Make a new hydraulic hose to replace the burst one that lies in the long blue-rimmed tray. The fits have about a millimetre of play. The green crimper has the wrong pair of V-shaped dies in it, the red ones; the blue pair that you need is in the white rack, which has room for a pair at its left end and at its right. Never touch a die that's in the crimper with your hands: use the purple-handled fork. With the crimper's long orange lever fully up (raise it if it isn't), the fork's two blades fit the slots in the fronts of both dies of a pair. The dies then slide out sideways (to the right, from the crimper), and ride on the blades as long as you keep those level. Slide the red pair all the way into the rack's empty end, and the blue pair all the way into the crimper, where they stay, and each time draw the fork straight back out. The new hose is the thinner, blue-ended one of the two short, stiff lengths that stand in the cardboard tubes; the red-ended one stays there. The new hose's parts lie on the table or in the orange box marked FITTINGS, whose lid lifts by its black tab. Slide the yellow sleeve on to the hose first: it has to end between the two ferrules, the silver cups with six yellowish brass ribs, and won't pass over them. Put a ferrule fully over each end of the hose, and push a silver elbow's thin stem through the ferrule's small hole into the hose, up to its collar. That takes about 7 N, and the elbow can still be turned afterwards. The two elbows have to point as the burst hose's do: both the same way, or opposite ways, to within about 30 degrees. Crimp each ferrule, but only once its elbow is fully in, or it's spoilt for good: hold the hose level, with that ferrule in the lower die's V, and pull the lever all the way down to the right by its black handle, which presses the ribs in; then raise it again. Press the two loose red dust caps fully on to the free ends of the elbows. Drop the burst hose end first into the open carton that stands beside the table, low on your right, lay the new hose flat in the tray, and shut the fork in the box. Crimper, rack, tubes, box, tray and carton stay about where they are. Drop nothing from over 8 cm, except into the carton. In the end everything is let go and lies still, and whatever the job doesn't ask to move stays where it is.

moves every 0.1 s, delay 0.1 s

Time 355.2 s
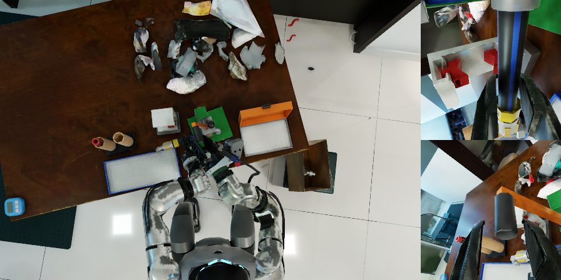C584 R495728273448520583565572524037e548752220 L483780279469545584515589457017e469731227

R500499503 L498503502499498500490
R499499503 L498504502499498500490
R499499503 L498504502
R499499502 L498502502500498500490
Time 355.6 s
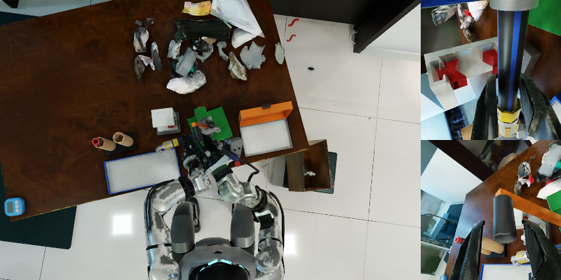C584 R495729274448520583565572524037e548751220 L482781280467545583516589458017e470731227

L499502501
hold
L499502500
hold
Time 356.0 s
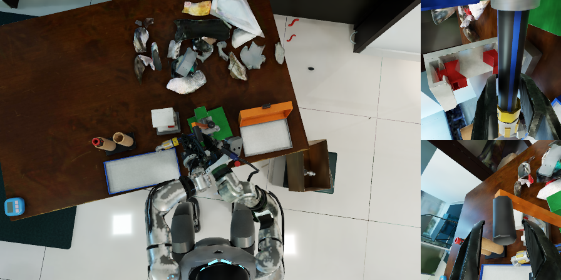C584 R495729274448520583565572524037e547751220 L482781280466545583516589458017e471731227

hold
hold
hold
R500499500500500500464
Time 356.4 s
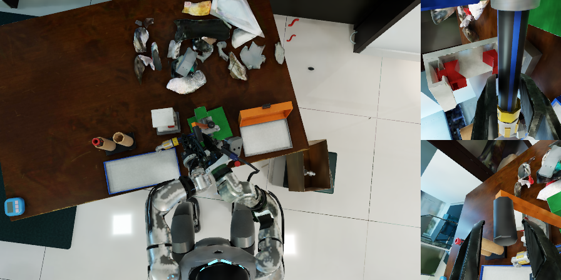C584 R495729274448519583565572524037e547751220 L482781280466545582516589458017e471731227

R500499500500500500464
R506499502500500500479
R511498504501500499482
R515498506501500499482
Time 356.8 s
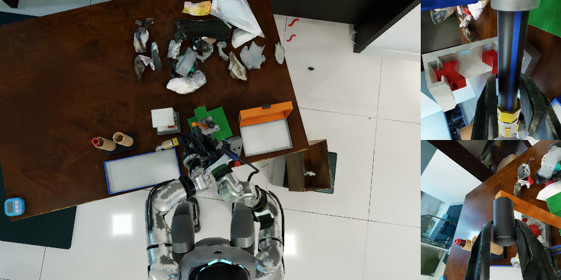C584 R496728275448519583566571524020e549751220 L482781280466545582516589458017e471731227

R517498506500500499482
R518499507500500499490
R518499507e506500499
R517499507500500499490e504501498
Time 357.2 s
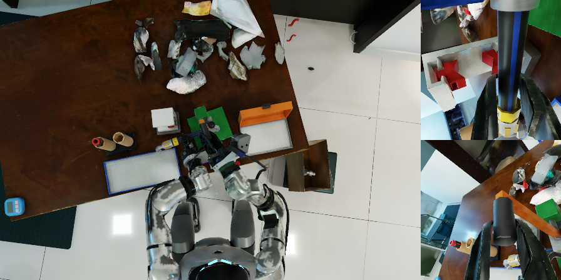C584 R502728277449520584567569525020e552750220 L482781280466545582516589458017e471732227

R517501507
R518502508
R518503508500501500490
R517504507
